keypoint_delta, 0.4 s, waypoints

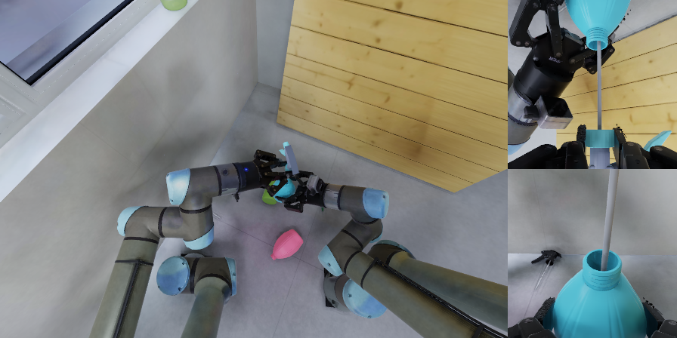R 75 714 252, -76 55 36, 43 -1 90, 81. L 79 540 251, 87 37 32, -34 -1 94, 28. Camera 965, -4 91 42, 100 4 0

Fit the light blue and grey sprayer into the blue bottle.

R500485501516499535482500463 L500516500510500474490499527
